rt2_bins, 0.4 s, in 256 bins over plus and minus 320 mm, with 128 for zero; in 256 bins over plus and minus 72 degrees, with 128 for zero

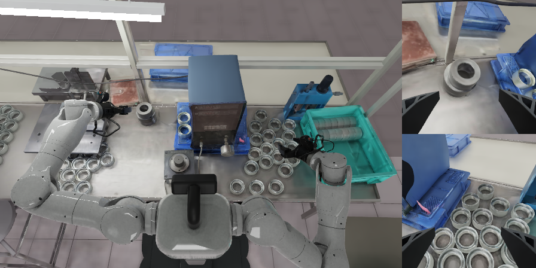R 357 -413 214, 74 32 -59, 37 -93 -3, 80. L 529 344 238, 60 -40 -69, -27 -92 29, 80. Camera -155 -14 1159, 51 -1 -86, 0 -100 1

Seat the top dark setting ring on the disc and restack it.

0 128 128 128 128 128 128 0 143 121 112 138 145 142 0
